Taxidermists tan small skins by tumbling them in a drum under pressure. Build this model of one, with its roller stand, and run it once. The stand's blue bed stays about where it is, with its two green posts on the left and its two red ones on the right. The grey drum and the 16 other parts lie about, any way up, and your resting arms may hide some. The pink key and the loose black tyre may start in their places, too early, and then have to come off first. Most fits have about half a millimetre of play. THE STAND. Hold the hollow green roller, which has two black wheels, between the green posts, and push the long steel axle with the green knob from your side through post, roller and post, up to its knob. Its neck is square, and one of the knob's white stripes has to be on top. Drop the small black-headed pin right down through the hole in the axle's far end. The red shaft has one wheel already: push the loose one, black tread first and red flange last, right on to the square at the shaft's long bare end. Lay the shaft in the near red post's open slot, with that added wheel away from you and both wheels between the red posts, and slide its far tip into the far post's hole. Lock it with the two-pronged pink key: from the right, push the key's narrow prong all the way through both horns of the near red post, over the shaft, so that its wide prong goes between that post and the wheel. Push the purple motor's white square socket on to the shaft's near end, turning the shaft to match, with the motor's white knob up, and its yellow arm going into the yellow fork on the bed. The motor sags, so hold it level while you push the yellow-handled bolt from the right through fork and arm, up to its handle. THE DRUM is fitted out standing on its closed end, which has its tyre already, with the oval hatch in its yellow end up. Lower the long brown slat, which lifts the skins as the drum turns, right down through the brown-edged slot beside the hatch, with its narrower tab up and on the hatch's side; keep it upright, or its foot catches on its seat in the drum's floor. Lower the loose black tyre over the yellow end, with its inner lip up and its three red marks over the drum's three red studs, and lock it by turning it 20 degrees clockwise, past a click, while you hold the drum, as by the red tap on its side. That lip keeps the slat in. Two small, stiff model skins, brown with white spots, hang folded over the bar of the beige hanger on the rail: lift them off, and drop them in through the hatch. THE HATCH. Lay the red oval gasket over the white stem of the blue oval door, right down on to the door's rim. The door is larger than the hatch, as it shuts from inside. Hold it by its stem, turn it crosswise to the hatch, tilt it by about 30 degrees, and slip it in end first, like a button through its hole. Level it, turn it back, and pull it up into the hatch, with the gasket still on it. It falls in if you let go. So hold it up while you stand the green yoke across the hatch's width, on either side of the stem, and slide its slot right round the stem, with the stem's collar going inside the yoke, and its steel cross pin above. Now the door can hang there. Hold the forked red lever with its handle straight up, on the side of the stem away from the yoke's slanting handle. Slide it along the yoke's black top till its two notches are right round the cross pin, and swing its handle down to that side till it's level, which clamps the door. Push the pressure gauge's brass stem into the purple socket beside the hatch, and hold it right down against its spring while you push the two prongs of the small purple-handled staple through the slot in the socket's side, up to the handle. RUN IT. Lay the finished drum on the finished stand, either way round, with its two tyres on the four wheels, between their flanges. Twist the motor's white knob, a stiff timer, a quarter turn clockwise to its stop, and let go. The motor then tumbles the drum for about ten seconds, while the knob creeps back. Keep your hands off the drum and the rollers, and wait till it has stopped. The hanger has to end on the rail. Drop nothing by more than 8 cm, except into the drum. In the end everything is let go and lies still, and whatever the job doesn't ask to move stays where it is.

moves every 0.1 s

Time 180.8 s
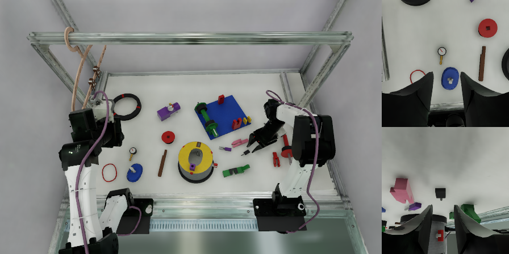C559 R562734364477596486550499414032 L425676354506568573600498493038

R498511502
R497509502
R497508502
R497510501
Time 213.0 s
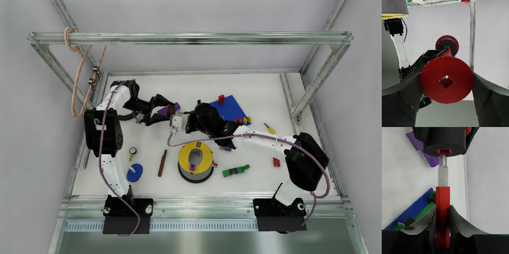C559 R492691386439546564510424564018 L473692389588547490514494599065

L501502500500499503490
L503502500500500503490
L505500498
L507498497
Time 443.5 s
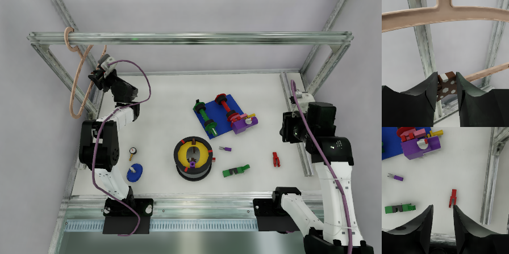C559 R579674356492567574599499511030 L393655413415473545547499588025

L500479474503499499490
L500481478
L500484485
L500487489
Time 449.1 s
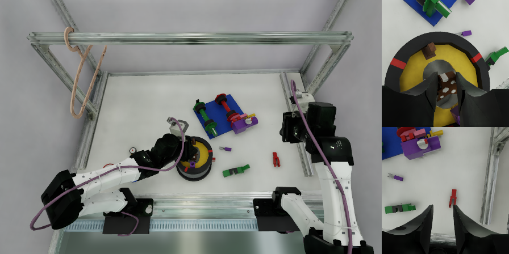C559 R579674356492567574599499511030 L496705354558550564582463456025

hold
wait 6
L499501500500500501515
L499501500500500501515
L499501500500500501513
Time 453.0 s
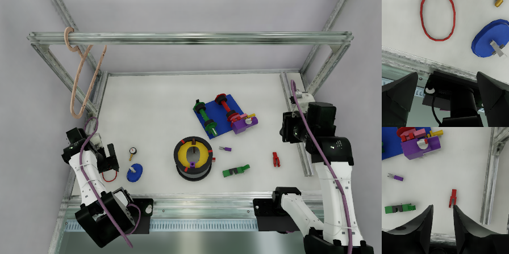C559 R579674356492567574599499511030 L404715331490597520592501539084

L467516533504499502500
L473520538506501503500
L478523535506501503500
L490523520503501501500
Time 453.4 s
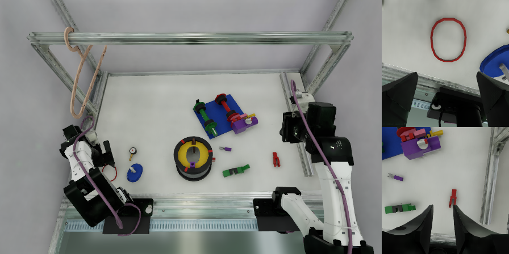C559 R579674356492567574599499511030 L396723339490598520592501540084

L501525506499501498500
L506519499498501497500
L505510499
L503503502
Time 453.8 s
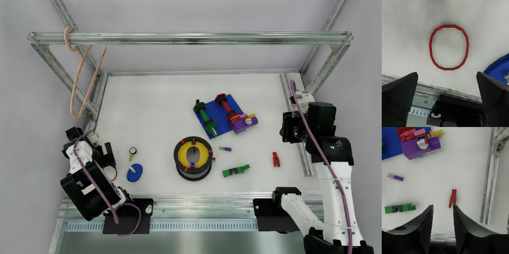C559 R579674356492567574599499511030 L396728339492598518592501540084

L503502502
L504502501
L504502500
L504502500
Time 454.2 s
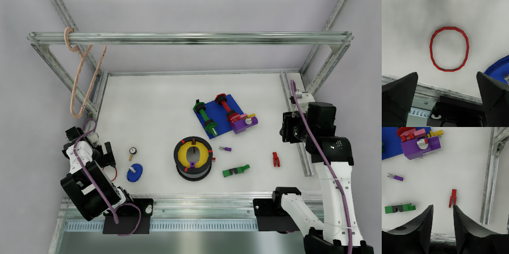C559 R579674356492567574599499511030 L396728339491598518592501540084

L504502500
L503501500
L502500500
hold
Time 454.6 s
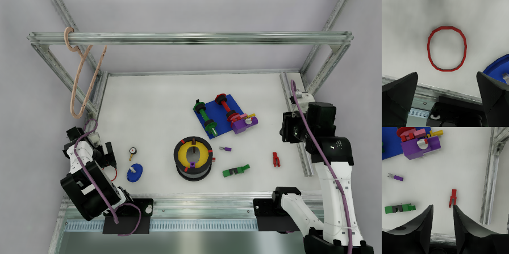C559 R579674356492567574599499511030 L397728339492598519592500539084

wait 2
L500509501
L499516502
L499517502
L497516504
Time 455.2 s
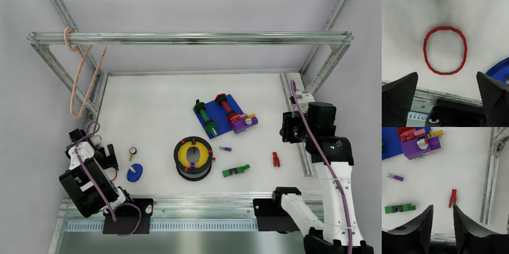C559 R579674356492567574599499511030 L398733338494598516592499539084

L495512507503500502500
L495511507503500502500
L496508506
L496507506
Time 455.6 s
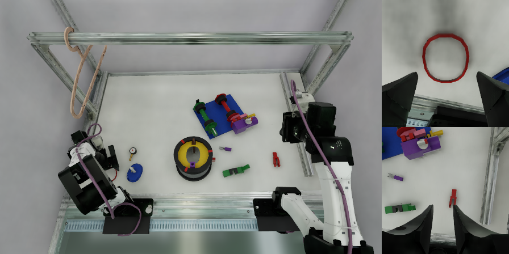C559 R579674356492567574599499511030 L397736339494598517592499539084

L496507505
L497508504
L498509504
L498506504
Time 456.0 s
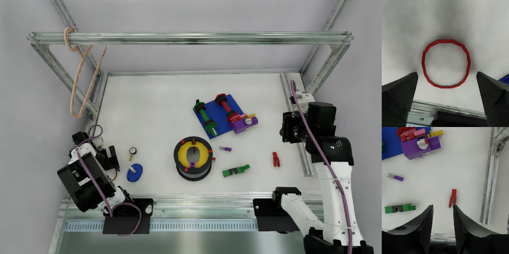C559 R579674356492567574599499511030 L397739340493598518592499539084

L498503504
L497500503
L497500503
L498500502
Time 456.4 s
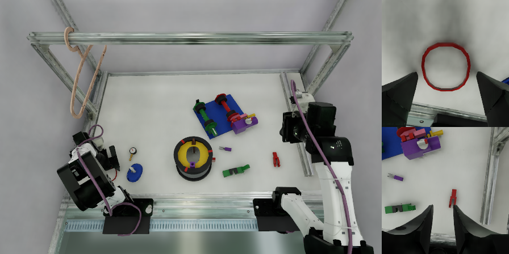C559 R579674356492567574599499511030 L397739340493598518592499539084

L498500501
hold
hold
hold
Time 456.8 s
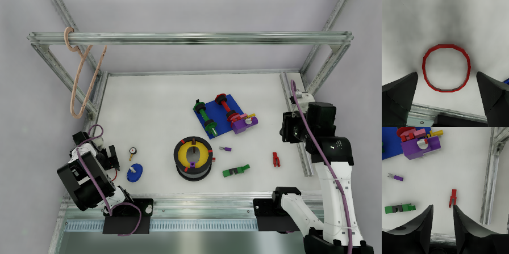C559 R579674356492567574599499511030 L397739341493598519592500539084

L500500500500500500466
L500500500500500500466
L500500500500500500475
L500500500500500500488
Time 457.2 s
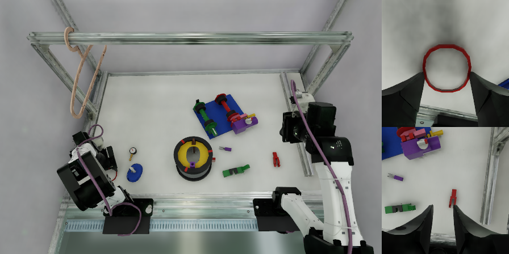C559 R579674356492567574599499511030 L397739341493598519592499539064

L500500500500500500488
L500500500500500500488
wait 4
L504493494497500498490
L508486489495500497490
L510475488495502496490
L511464490495503497490
L510457496498505499490
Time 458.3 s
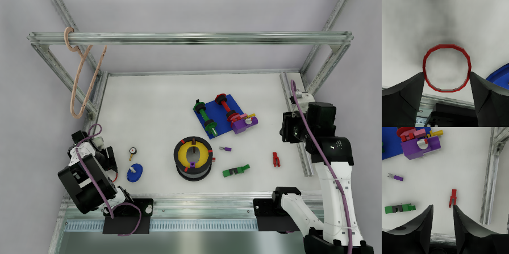C559 R579674356492567574599499511030 L399734338495599515592498539064

L512456498499508499490
L519459495499512499490
L525460493498516499490
L536465495499524500490
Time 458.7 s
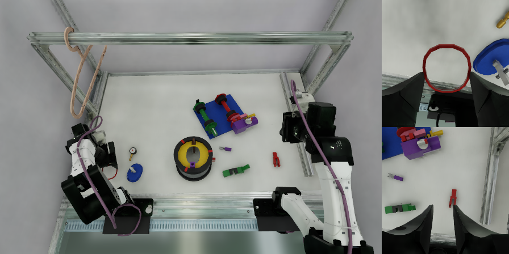C559 R579674356492567574599499511030 L404724339497599516596499528064

L544469497501530501490
L550476500502534501490
L551480502504535501490
L544492507505530501490
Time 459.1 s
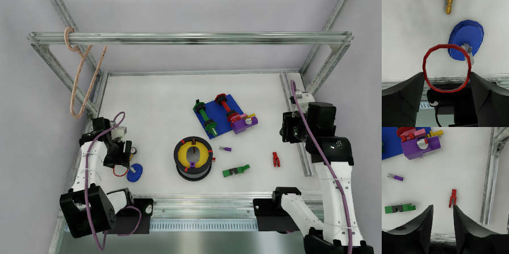C559 R579674356492567574599499511030 L420718341502598520600499493064

L537502512507525501490
L521519512507515501490
L509533511507508501490
L501536508505502501490
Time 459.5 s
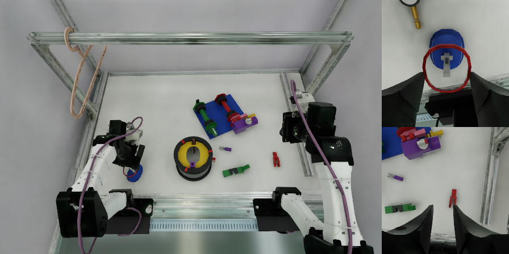C559 R579674356492567574599499511030 L427725341506598521597499475064

L499533509504501501490
L499527505501501501490
L498524499499501501490
L498514499
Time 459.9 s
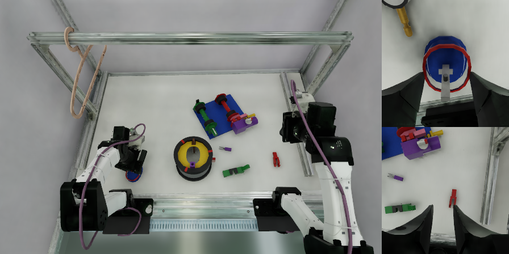C559 R579674356492567574599499511030 L427734340506598519597499475064

L498506501
L498500504
L499499504
L499499502
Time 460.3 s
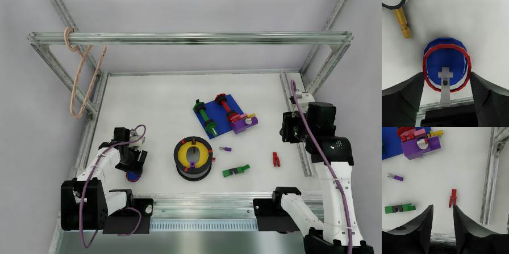C559 R579674356492567574599499511030 L427735340506598520597499475064

L499499501
L498499501
L498499501
L498499501
hold
L499501501
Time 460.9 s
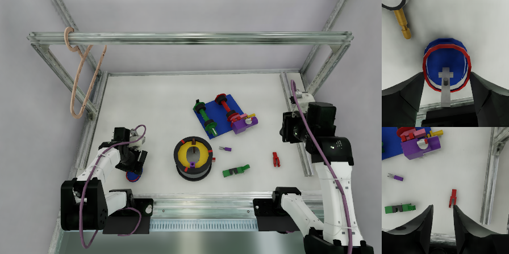C559 R579674356492567574599499511030 L427735340506598520597499474064

L498502501
L498504500
L499507500
L499509499
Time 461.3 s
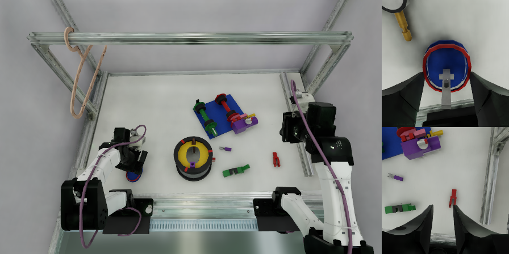C559 R579674356492567574599499511030 L427736341506598521596499474064

L499510499
L499507499
L499505499
L499503500
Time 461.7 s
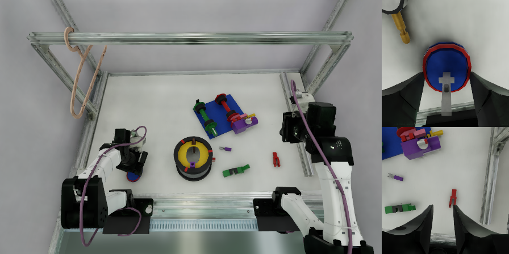C559 R579674356492567574599499511030 L427738341506598521596499474064

L499503499
L499502499
L499503498
L499502498
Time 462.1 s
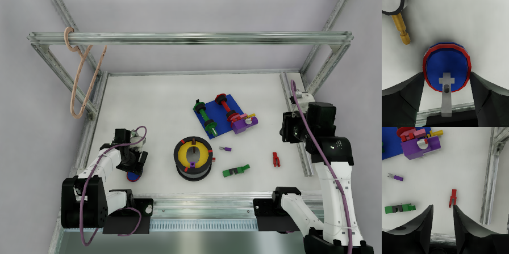C559 R579674356492567574599499511030 L427738341506598521596499474064

L499502498
hold
hold
hold
R492511501496495504500 L500500499499500501514
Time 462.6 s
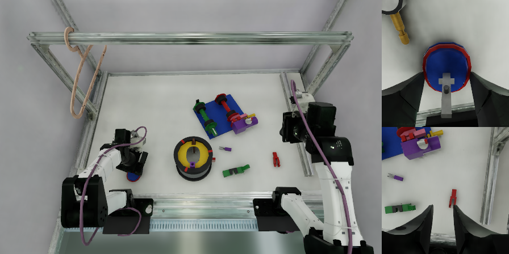C559 R579674356492567574599499511030 L427738341506598520596499474064

R484522502492490507500 L500500500499500500514
R474544499484484513500 L500500500499500500512
R466564497477480517500
R463577489471479523500 L502488492496501499500
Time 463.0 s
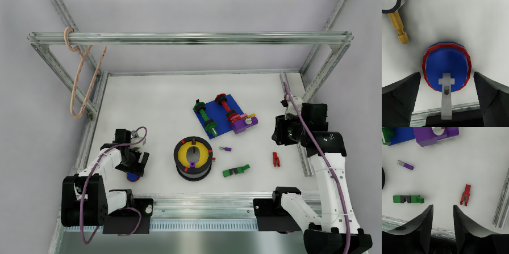C559 R573687356477576560597512522030 L427739340506598519596499474076

R460577482470479528500 L503477482493502498500
R460568473472482532500 L504459482499502494460
R460560467473485534500 L504444487507502491460
R464545468479490531500 L503440490516501489463
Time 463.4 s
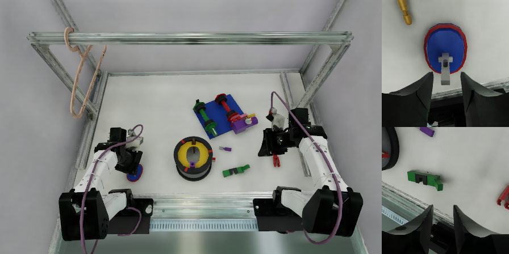C559 R564711348450582526586545524030 L426728338508597523597498474037

R469536471482494528500 L503442489520502489490
R477527483490497519500 L503455489518502492494
R483521492496499513500 L503464492517502495500
R486516495498499508500 L504479501513502497500
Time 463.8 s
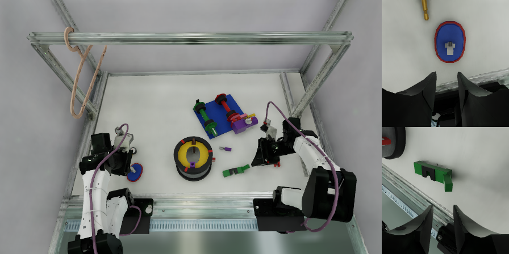C559 R559722343438577515578559520030 L425715336510589544597500476030

R486514492496499506500 L503490508510502498500
R487509491495499506500 L505502509506502498500
R489505490495500506500 L507511507503502498500
R492501492496500506500 L507510506502502497500
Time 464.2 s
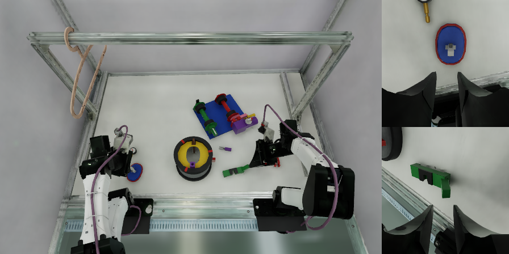C559 R557725342437576514577560520030 L425716336511588546597501475030

R492499492496500506500 L506505506503502498500
R492499491496500505500 L503498508504500498500
R493499491495500505500 L504497507504500498500
R494499491495500505500 L503498506503500498500
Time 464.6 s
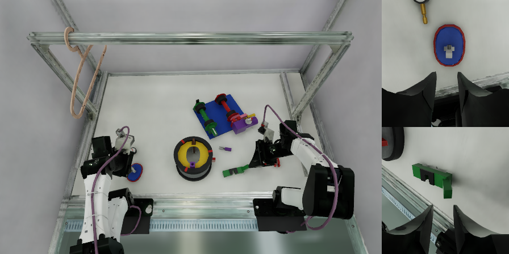C559 R557725342436575514576562519030 L425717336511588546597501474030

R495499493496500504500 L504498505503500498500
R497499494497500502500 L503498504502500498500
R498499495 L503499503
R500499497 L503499502
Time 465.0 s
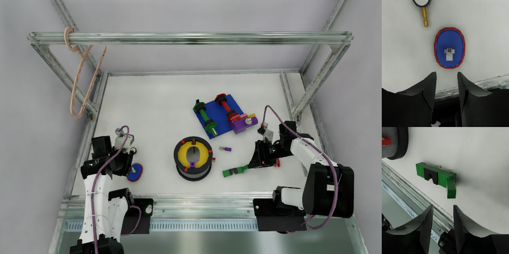C559 R555725341433574512574564518030 L425717337512587548597501475030

R500500498 L502500501
hold
hold
hold
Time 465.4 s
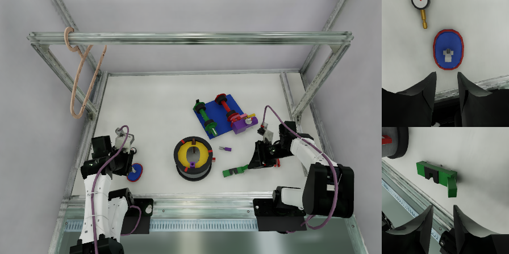C559 R555725341433574512574565517030 L426717338513586549597500474030

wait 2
R497508501 L501509502
R494515502500500501500 L502516504
R494516502 L503517505
R494517507 L501515507
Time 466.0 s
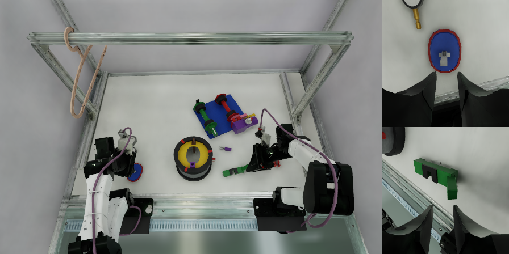C559 R554728338433574509574565516030 L428721338515587547596498473030

R495514510 L498511509501499501500
R494513511503500500500 L497510509
R496510510 L496507507
R497509511 L497506506
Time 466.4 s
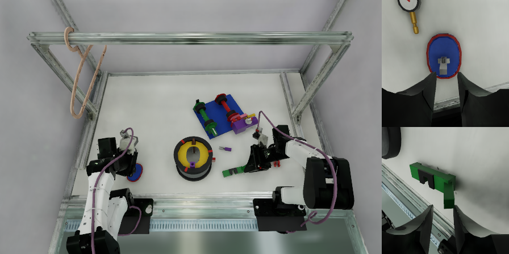C559 R552731339433574508574566516030 L428724339516587546596497473030

R497509510503501500500 L497506506
R497510508 L497508505
R496511507 L497509505
R497509508 L496507505500498502500
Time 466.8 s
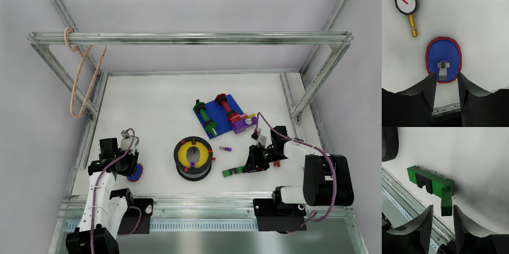C559 R551734339432573508573566516030 L428727340516587547596497472030

R499506508503500500500 L496503504500498502500
R500504509503501500500 L495501503501498503500
R501503508503501500500 L495500502501498503500
R501502507 L495500502501498503500
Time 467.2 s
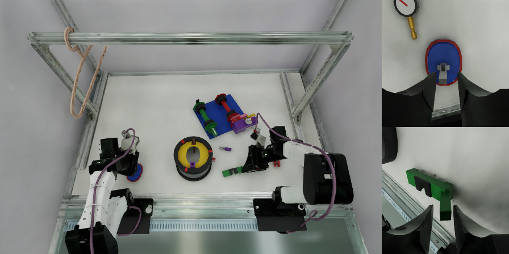C559 R550734340432573509573566516030 L429727341516587547596497473030

R501502506 L495500501500498503500
R501502505 L496500501
R501501503 L497500501
R501501502 L498499501
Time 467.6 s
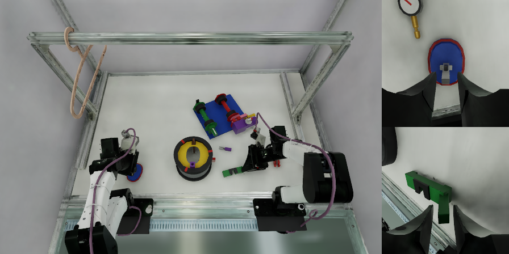C559 R550735341432573510573566517030 L428727341514587547597499474030

hold
hold
hold
hold
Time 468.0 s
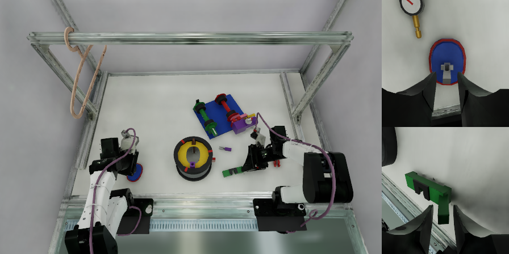C559 R550735341432573511573566518030 L427727341513587547597499474030

R500500499500500500470 L500499500500500499470
R500500499500500500470 L500499500500500499470
R500500499500500500480 L501499500500501499481
R500500500500500500489 L501499500500501500491
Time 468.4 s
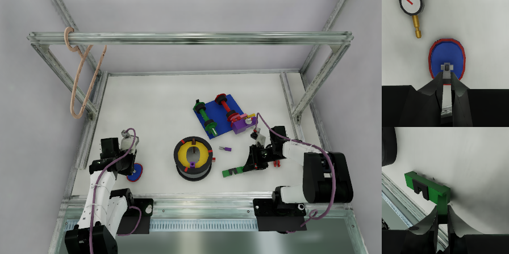C559 R550735341432573510573566517012 L427728341513587547597499474010

R500500500500500500489 L501499500501501500491
R500499500500500500489 L501499500501501499491
hold
hold
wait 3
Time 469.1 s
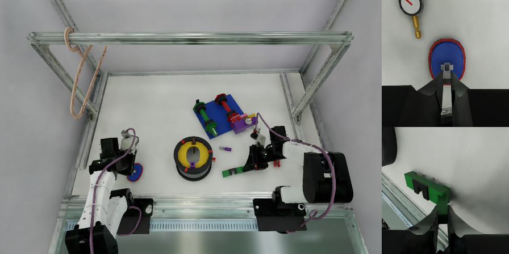C559 R550735341432573510573566517012 L427727341514587547596499474010

hold
hold
R500489492495500499490 L501490494497500500491
R501479484491500499490 L502481488494500499491
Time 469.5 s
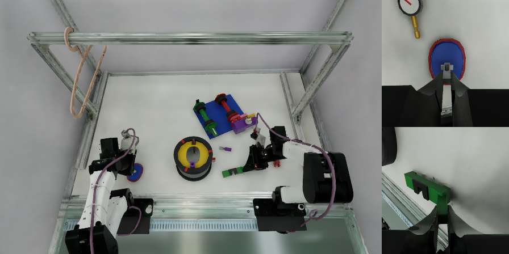C559 R550734340432573509573566516012 L428727340514588546596498473010

R505464481489501499490 L510461495497505497491
R509453484490502498490 L517446506501510494491
R513443485493504496490 L528432516506517492491
R517437482494505495490 L537425521509522490491
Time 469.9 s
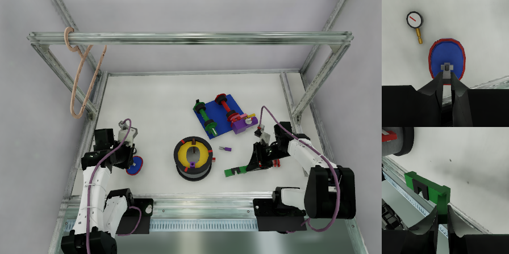C559 R552721337433574508574566510012 L432709344522584550594496465010

R517438487497508493490 L552428526512530487491
R515443494499511491490 L563432531516536484491
R506453513502516490490 L576443528518542482491
R499460531505522491490 L584450526521546480491
